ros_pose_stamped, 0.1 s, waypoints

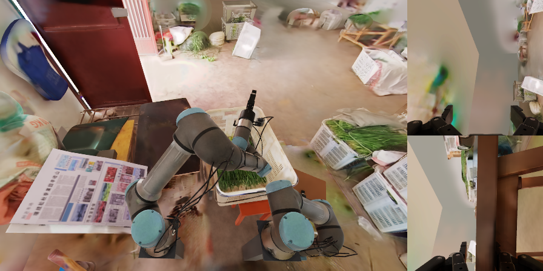R 375 -695 289, 90 -43 3, 2 -2 -100, 40. L 624 -194 1028, 90 -32 29, 27 -10 -96, 88. Camera -128 60 1582, 64 2 -77, 2 -100 -1
right_pose: {position: {x: 0.3754, y: -0.6949, z: 0.2891}, orientation: {x: -0.375, y: 0.587, z: -0.608, w: 0.380}}
right_gripper: {position: 0.0403}
left_pose: {position: {x: 0.6245, y: -0.1939, z: 1.0284}, orientation: {x: -0.346, y: 0.487, z: -0.655, w: 0.463}}
left_gripper: {position: 0.0876}

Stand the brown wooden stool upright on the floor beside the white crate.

right_pose: {position: {x: 0.3749, y: -0.6912, z: 0.2860}, orientation: {x: -0.373, y: 0.590, z: -0.605, w: 0.383}}
right_gripper: {position: 0.0002}
left_pose: {position: {x: 0.6253, y: -0.1941, z: 1.0278}, orientation: {x: -0.347, y: 0.491, z: -0.650, w: 0.466}}
